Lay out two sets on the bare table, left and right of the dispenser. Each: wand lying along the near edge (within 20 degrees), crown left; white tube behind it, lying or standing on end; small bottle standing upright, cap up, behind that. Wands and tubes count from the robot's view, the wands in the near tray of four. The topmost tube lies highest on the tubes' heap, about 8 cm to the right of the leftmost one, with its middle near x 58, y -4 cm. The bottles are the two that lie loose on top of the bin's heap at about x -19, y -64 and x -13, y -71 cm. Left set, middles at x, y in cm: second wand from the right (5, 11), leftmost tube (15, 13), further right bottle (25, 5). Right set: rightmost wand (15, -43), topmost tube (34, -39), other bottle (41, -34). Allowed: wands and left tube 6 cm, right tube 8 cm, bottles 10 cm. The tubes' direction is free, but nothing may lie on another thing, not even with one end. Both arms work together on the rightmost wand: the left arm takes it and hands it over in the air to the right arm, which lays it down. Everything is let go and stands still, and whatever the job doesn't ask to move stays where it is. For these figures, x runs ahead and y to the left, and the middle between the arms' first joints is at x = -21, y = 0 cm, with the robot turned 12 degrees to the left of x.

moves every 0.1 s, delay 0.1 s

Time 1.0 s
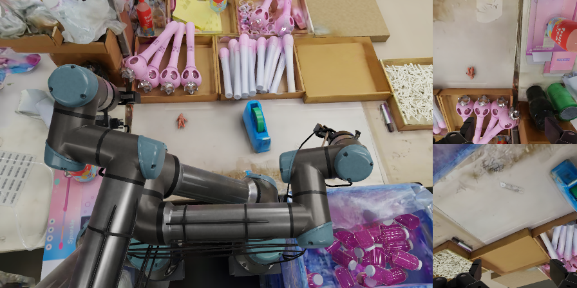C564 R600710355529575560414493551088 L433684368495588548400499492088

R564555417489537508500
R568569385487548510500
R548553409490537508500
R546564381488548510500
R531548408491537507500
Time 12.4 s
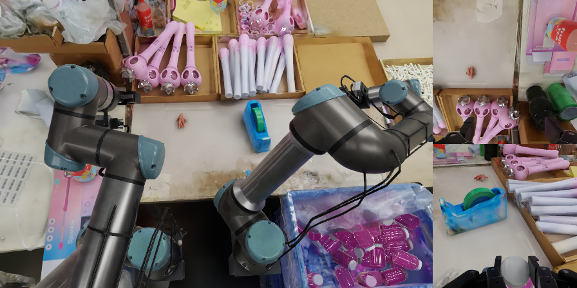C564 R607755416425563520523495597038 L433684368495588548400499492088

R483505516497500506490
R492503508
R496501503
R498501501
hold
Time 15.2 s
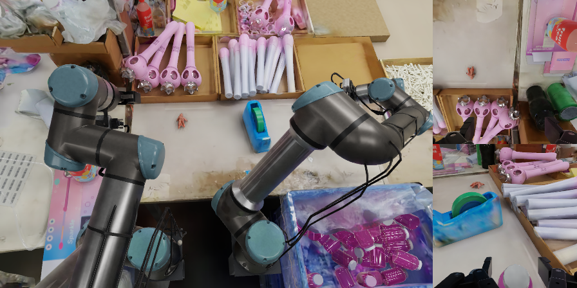C564 R601760422421559518522500597059 L433684368495588548400499492088

R471434533506485490493
R465440540507482488500
R465449540507482488500
R467457537506483489500
R475469527504488492500
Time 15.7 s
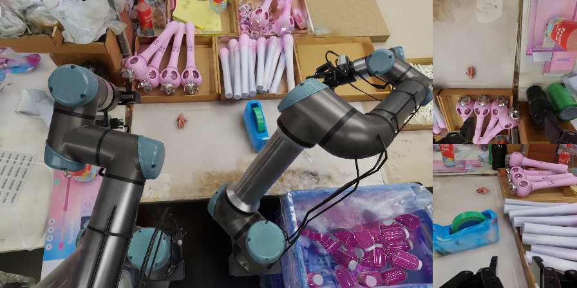C564 R593742431425565510508493599048 L433684368495588548400499492088

R483480518503492495500
R490489510501495497500
R495494505
R497496503
R498497501
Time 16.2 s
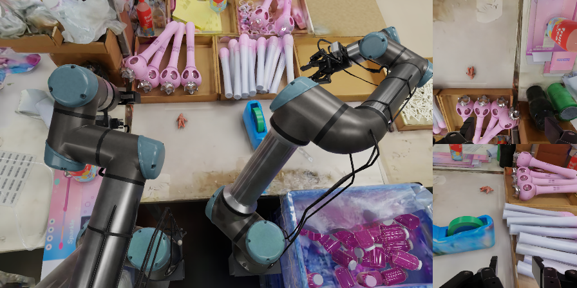C564 R588736436428569506499490600048 L433684368495588548400499492088

R499498501
hold
hold
hold
hold
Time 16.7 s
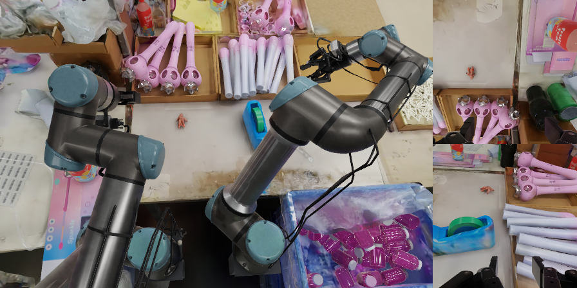C564 R587736437428569505498490600048 L433684368495588548400499492088

R497504502502497498500
R488513511505488492500
R476525524511474483500
R461538541517457474500
R447545560522442465500
R434547579527430458500
R420542596529423453500
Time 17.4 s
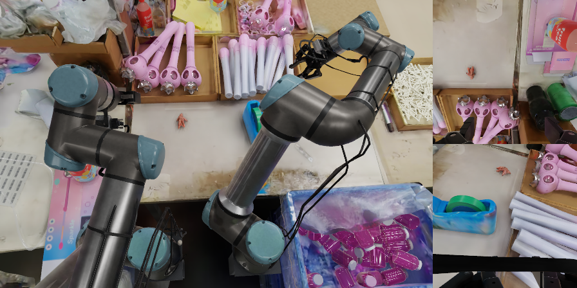C564 R579744445443582494464482592048 L433684368495588548400499492088

R435529579523439463500
R426519585524439462500
R418508586523442463500
R409500587523443463500
R426497567518457472500
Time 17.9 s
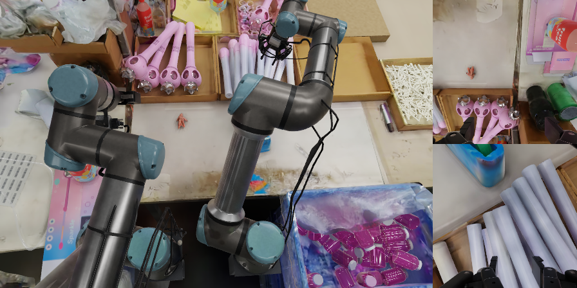C564 R557753471488599494409491541048 L433684368495588548400499492088

R430492558516463475500
R446492542512474482500
R462493528508482488500
R476495517505489492500
R487497509503494496500
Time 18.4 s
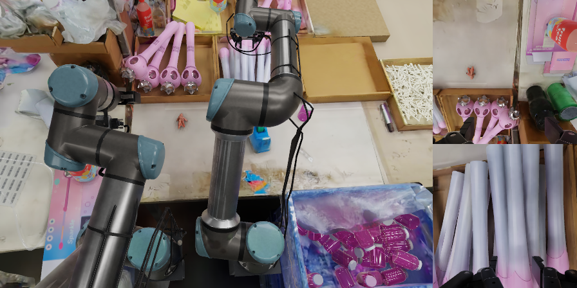C564 R538751487512599510401511506048 L433684368495588548400499492088

R494499505501497498500
R497499502
hold
hold
hold
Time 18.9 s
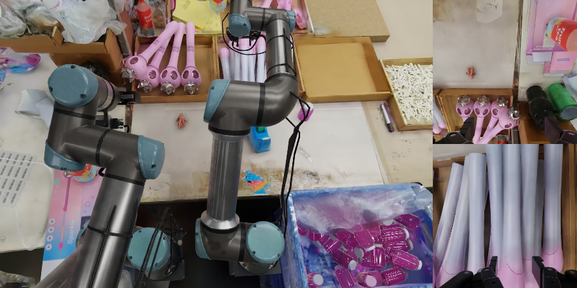C564 R536751489514598512401514502048 L433684368495588548400499492088

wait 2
R502506501
R503512503
R503517504
R504521505
R505523504
R505524504
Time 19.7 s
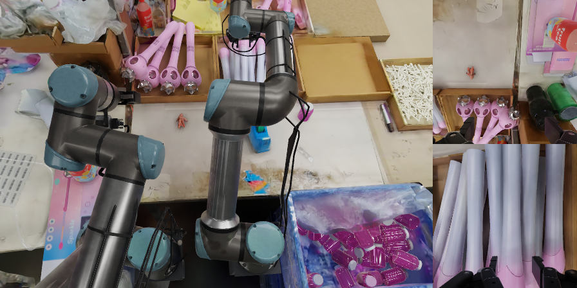C564 R536754490514598512401514502048 L433684368495588548400499492088

R505524503
R505524503
R504524503
R504524503
R504523503
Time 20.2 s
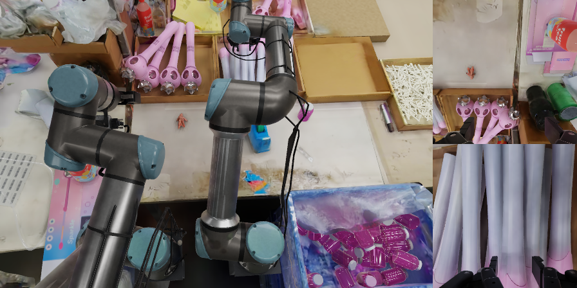C564 R537761491514598512401514502048 L433684368495588548400499492088

R504521502
R503516501
R503511501
R502506500500500500460
R502503500500500500460
